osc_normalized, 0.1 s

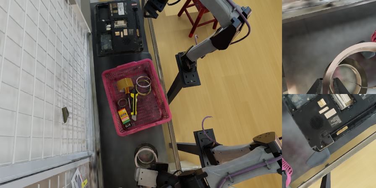R 193 -426 310, 39 -28 -88, -59 -81 -1, 90. L 327 247 196, 59 -24 -77, -31 -95 5, 9. Camera 324 130 928, -4 -27 -96, -99 16 0

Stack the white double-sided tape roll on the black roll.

[0.000, 0.000, 0.000, 0.000, 0.000, 0.000, -1.00, 0.000, -0.001, -0.003, 0.000, 0.000, 0.000, 1.00]
